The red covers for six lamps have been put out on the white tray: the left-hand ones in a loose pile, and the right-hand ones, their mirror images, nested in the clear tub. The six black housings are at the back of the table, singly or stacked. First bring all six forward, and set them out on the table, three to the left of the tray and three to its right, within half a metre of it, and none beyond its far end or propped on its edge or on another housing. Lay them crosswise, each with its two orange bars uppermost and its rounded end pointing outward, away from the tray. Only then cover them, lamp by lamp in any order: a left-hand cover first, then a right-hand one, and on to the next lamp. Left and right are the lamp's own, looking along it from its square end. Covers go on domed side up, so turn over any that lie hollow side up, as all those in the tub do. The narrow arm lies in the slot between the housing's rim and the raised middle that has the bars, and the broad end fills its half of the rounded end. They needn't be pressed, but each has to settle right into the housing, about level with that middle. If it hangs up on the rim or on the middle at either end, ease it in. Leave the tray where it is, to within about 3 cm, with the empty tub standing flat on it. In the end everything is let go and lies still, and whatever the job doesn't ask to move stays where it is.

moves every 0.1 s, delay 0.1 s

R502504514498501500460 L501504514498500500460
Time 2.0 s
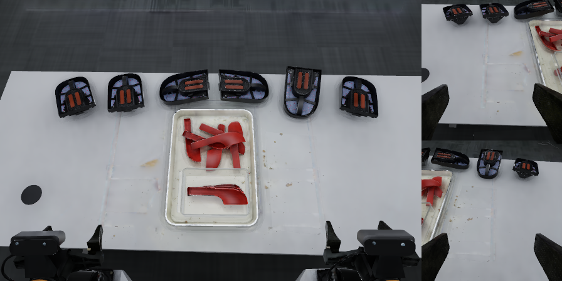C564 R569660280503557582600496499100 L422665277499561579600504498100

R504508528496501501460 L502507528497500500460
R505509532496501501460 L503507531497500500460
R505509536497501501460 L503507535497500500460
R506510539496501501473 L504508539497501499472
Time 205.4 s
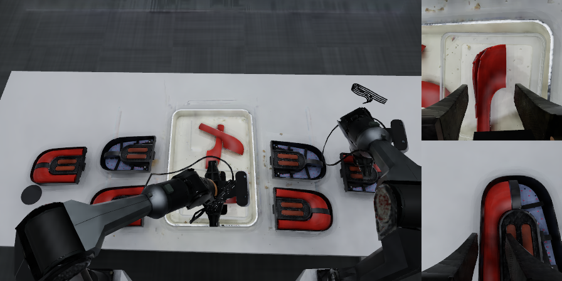C564 R605696329548588504494508400031 L503700306529594519497521402054

L501516504
L501515504
L501515505
L501514504
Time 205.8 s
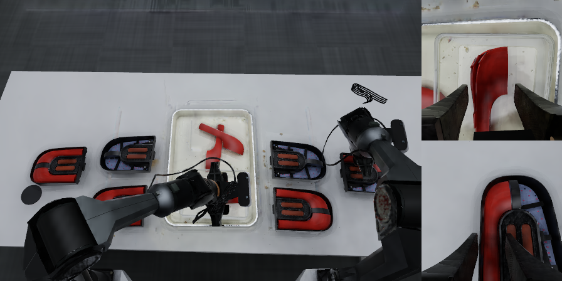C564 R605696329548588504494508400031 L504704307528594519497521402054

L501514504
L501513505
L501513505
L500510504
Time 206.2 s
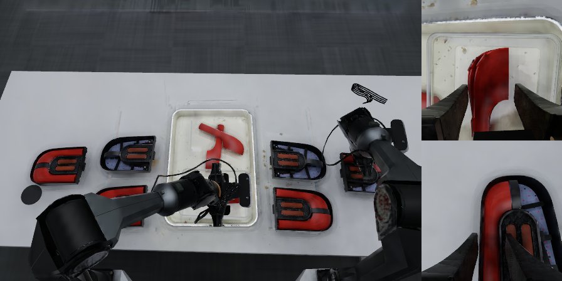C564 R605696329548588504494508400031 L504707307528594519497520402054

L500506504
L499504503
L499504503
L499504503
L499504503
L499504503
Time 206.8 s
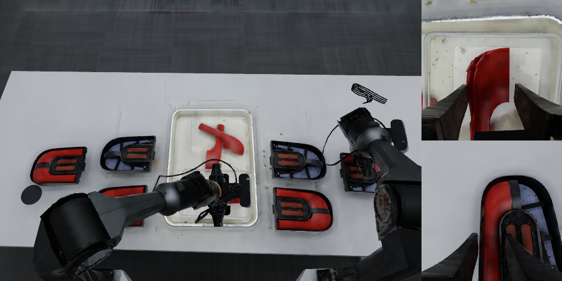C564 R605696329548588504494508400031 L504709307528594518497520402054

L500502502
L501500502
L501499501
hold
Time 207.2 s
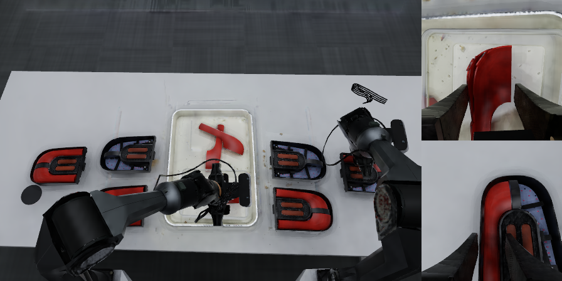C564 R605696329548588504494508400031 L504710308527594518497520402054

hold
L500500500500500500475
L500500500500500500475
L500500500500500500486
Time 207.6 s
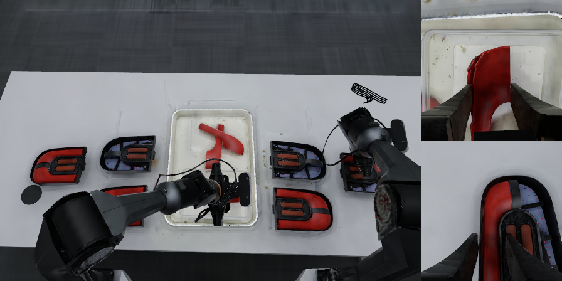C564 R605696329548588504494508400031 L504710308527594518497520402044

L500500500500500500487
L500500500500500500487
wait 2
L500492500
L500484500
L499471500
L498461499
